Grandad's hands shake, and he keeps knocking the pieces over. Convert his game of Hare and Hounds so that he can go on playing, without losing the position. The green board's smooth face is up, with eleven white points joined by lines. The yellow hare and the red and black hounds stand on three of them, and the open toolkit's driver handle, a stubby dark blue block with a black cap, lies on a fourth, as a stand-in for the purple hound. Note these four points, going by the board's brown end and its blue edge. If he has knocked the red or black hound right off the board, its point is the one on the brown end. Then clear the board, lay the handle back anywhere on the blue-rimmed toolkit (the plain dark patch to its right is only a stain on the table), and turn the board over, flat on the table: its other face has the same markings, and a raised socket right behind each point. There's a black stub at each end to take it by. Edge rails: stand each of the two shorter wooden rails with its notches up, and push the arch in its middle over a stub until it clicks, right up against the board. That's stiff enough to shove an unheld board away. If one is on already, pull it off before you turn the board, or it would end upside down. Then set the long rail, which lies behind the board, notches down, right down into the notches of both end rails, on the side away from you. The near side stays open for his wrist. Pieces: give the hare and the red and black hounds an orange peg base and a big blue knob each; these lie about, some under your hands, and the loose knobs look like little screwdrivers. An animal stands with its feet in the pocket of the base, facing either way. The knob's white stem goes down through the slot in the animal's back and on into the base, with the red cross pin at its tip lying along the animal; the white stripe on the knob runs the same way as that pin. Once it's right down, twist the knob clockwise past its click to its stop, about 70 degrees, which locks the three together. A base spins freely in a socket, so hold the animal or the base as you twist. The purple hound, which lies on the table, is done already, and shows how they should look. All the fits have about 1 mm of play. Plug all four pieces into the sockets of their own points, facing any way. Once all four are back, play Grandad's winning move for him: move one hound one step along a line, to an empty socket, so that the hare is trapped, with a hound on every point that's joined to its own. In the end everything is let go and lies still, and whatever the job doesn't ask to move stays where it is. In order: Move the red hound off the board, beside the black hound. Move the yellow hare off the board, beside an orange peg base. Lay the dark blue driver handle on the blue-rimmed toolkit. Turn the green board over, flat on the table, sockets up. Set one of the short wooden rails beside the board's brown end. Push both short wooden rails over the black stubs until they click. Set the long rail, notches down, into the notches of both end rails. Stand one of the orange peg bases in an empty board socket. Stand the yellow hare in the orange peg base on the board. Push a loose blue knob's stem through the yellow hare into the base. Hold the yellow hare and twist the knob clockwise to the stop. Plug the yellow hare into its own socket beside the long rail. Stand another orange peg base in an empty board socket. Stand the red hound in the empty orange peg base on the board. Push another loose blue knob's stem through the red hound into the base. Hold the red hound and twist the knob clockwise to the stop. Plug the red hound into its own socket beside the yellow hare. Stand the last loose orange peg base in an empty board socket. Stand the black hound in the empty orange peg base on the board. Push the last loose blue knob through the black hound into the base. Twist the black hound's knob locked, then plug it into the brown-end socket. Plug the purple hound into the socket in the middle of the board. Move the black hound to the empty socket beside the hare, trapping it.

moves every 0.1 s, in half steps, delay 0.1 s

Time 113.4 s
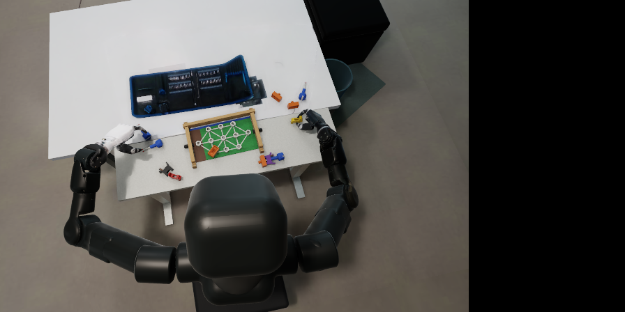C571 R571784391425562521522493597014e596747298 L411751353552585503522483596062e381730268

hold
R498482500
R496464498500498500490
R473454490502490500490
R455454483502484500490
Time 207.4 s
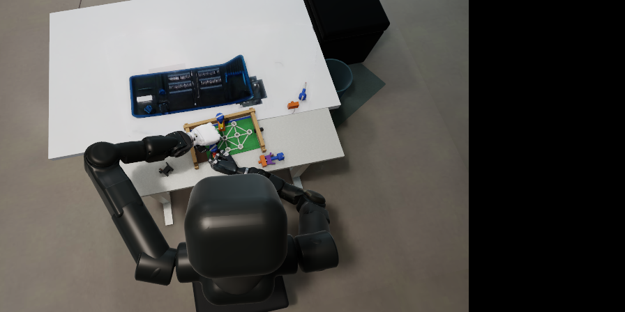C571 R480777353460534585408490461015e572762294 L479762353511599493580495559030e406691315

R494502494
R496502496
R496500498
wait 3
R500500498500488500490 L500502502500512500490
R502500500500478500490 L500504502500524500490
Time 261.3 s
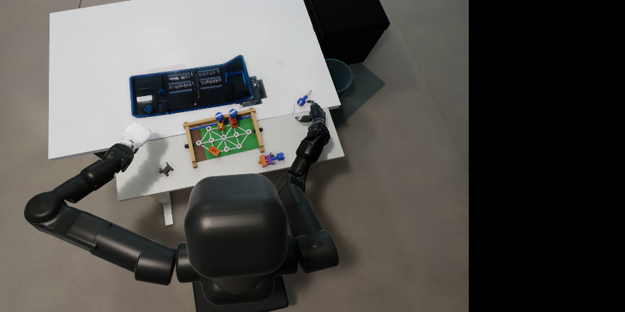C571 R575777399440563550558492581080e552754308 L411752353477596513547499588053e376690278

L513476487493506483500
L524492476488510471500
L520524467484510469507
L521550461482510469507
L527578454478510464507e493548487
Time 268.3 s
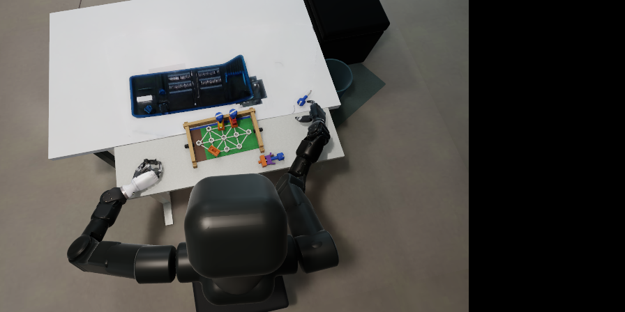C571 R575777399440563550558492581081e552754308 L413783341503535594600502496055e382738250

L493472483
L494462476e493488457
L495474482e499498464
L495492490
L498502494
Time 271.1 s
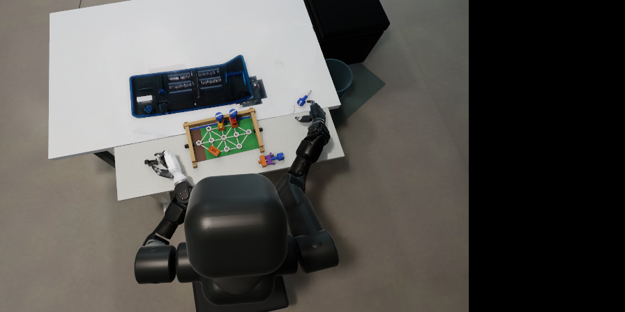C571 R575777399440563550558492581081e552754308 L417776342407532520517488598038e427773255

L500508504
L506500502
hold
hold
hold
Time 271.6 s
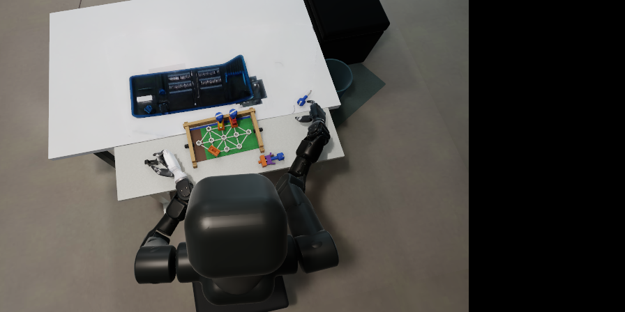C571 R575777399440563550558492581081e552754308 L416778342406531515513489599038e427773257

hold
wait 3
L490516499500502498500
L480534497
L478534496
L480528493
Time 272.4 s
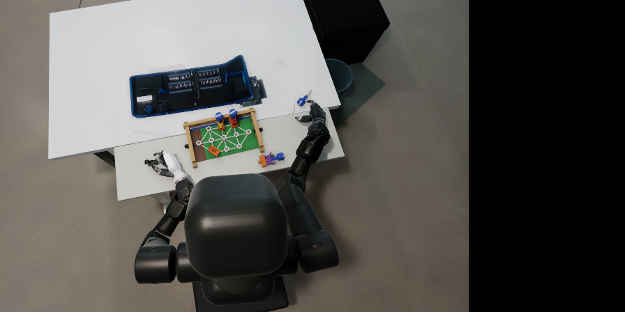C571 R575777399440563550558492581081e552754308 L415782342407532517513487598038e427773257

L490512499498502502491e482494503
L496506502498502500491e481492509
L496502504498500502471
L498498506500500502474
L498500504498500500489
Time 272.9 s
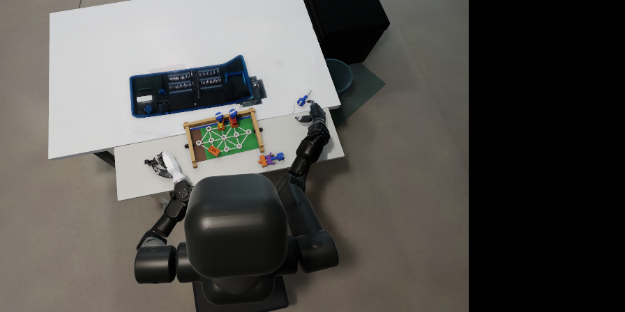C571 R575777399440563550558492581081e552754308 L414784343407532517514488598016e425772257

L498500502498500500489
L498500500500500500489
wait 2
L498484500
L500468500
L522456506502508500490
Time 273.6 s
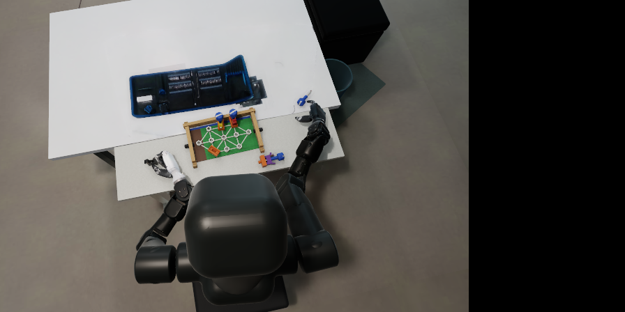C571 R575777399440563550558492581081e552754308 L414782343407532517514489598016e424772258

L543452509502514500490
L575452515502526498490
L601454521500534498490
L617460524500538498490
L624464527502540498490
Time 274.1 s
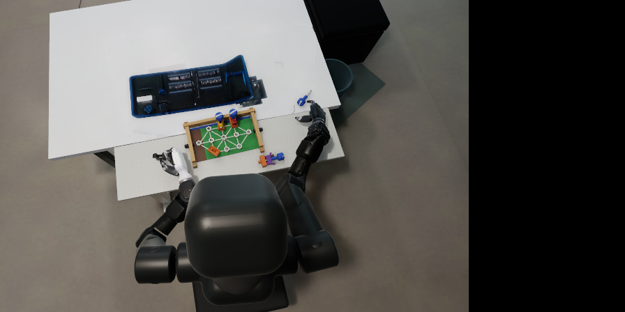C571 R575777399440563550558492581081e552754308 L428771345411531533531490595016e424771261

L629472525502542498490
L631474525502542496490e510490555
L629480525500542498490e510484565
L626478531504542500490
L616488528504538500490
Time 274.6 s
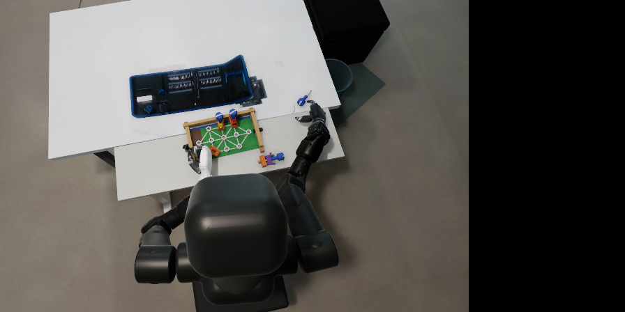C571 R575777399440563550558492581081e552754308 L462766352430532564565489576016e429770272

L609500522502534498490
L575520515500522498490e507484543
L545534509500514498490e498486532
L520520507502508502490
L504508504
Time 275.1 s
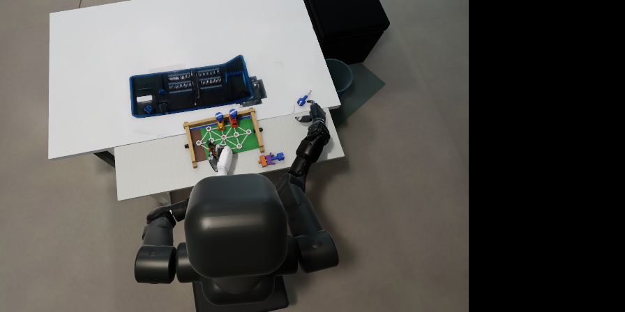C571 R575777399440563550558492581081e552754308 L479770355443533576577488563016e432768279

hold
hold
hold
hold
hold
hold
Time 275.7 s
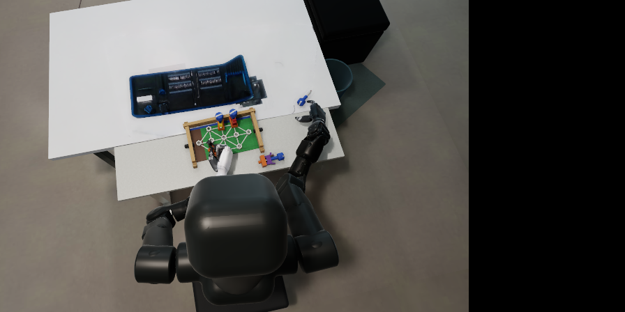C571 R575777399440563550558492581081e552754308 L479770355444533576577488562016e432768279

hold
L500498496500496500490
L499498492500494500490
L502506494
L506514496
L504516498e498496506
L502516498e493494508
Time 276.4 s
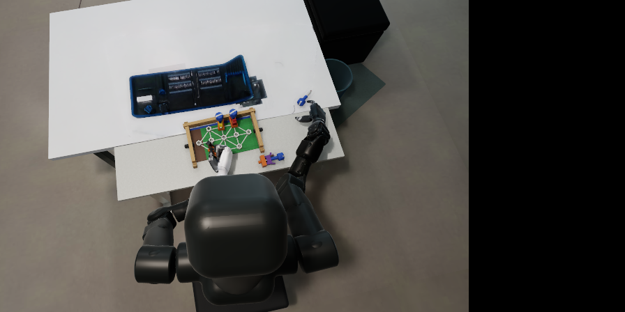C571 R575777399440563550558492581081e552754308 L480772355442532575576488564016e432768279

L500508500
hold
hold
hold
hold
hold
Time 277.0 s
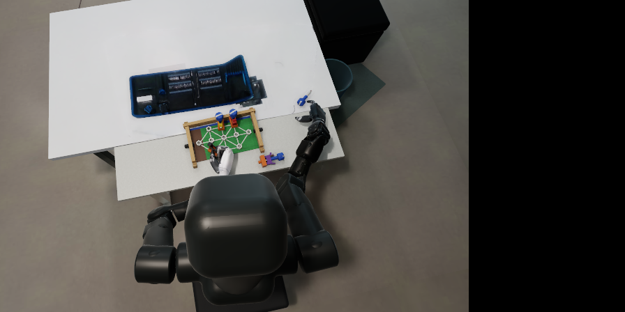C571 R575777399440563550558492581081e552754308 L480773355442532575576488564016e432768280

hold
L500502498498502498490
L498502498
L498504500
L500508500
L502506498
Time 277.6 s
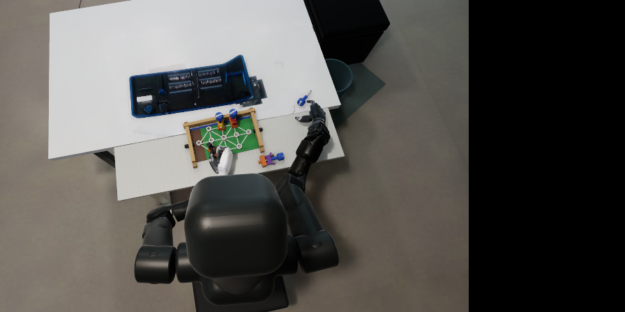C571 R575777399440563550558492581081e552754308 L479774355443533575576488564016e432768280

L502504498
hold
hold
hold
hold
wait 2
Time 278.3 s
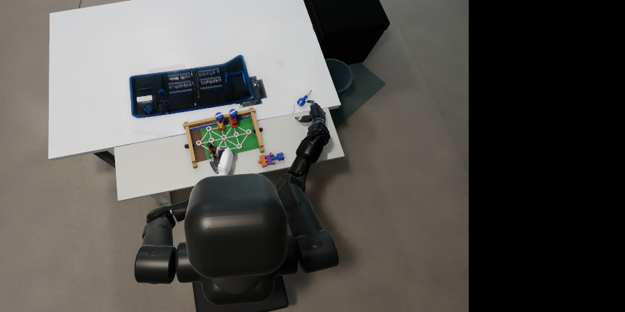C571 R575777399440563550558492581082e552754308 L480774354443534575576488564016e432768279

hold
L498502500502498502490
L496504500502496502490
L498506502
L504504502
L504504502
L504502502e497494510
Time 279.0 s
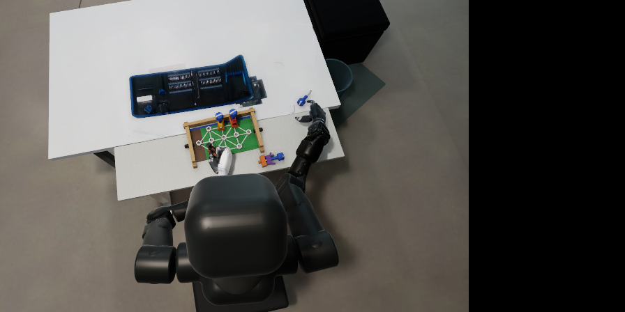C571 R575777399440563550558492581082e552754308 L479775355441532574575488565016e432768279

L502506500e495494510
L500508500
L498506502
L500504500
hold
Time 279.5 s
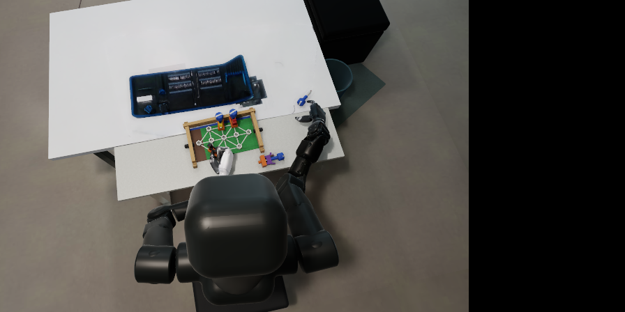C571 R575777399440563550558492581082e552754308 L480776355442532575575487564016e432767280

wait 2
L502500500498514500490
L502498500498526500490
L496500498500530500490
L494500498500530500490
L494500500500530502490
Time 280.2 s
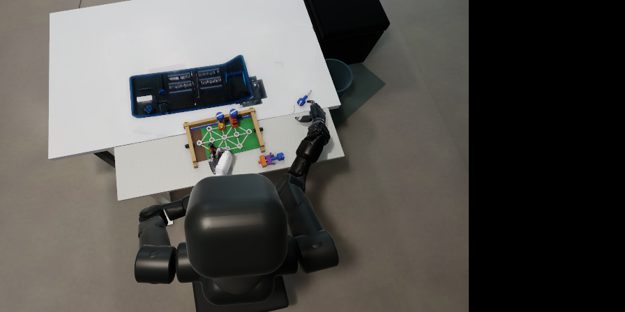C571 R575777399440563550558492581082e552754308 L480776355455533583585487551016e424765281

L494502500500530502490
L492502499500528502490
L490504501500528504490
L492502501500528502490
L492500501500528502490e463480489
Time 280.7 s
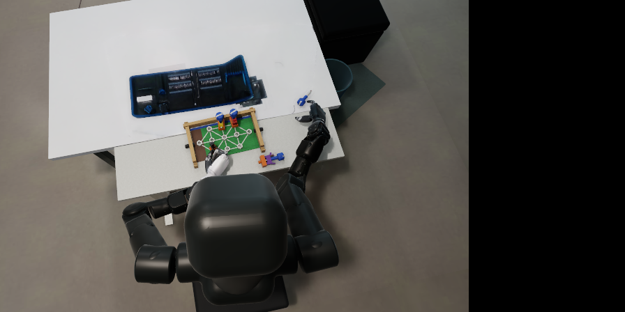C571 R575777399440563550558492581082e552754308 L480776354479532592595487527016e412758282

L492502501500528502490e467486486
L488502501500526502490
L488502503500526502490
L492500503500526502490e478486494
L492500503500526502490e485492491
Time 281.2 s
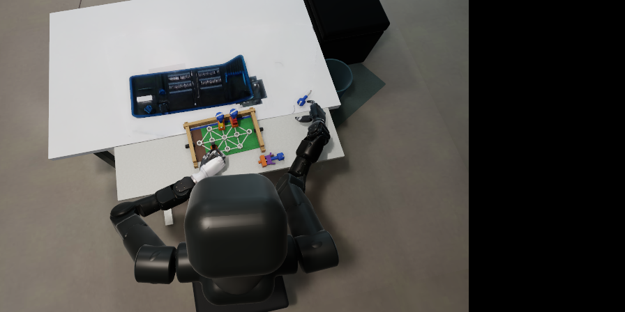C571 R575777399440563550558492581082e552754308 L480776354506532595599489497016e404752281

L490500503500526500490
L492502503500526502490
L492500505500526502490
L494500506500528502490e498496504
L494500506502528502490e504502502
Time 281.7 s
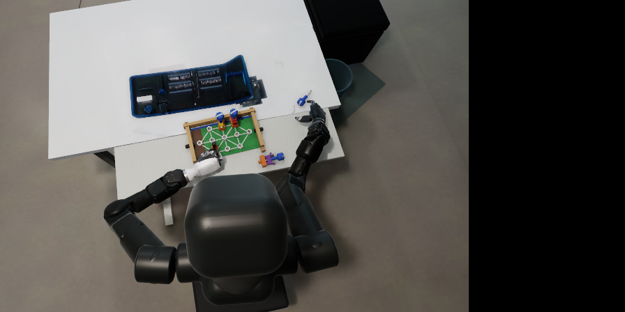C571 R575777399440563550558492581082e552754308 L480776353528532591596488475016e401749282

L491502507500524500490
L495500508500526500490
L495500508500526502490
L495500510500526502490e516498523
L497500508500514502530e515506511
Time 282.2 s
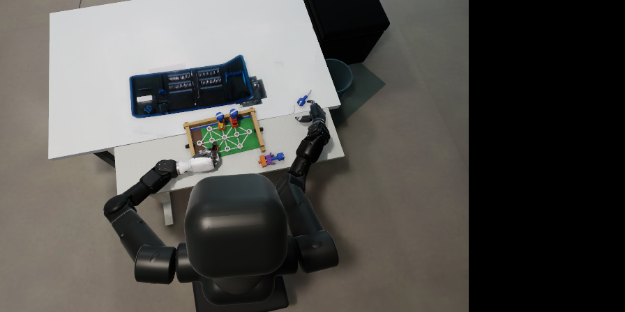C571 R575777399440563550558492581082e552754308 L479776353550532580586489451016e401747286

L499502508500502502530
L500502502500500500519
L500498502500500500505
L500498504
L500498502
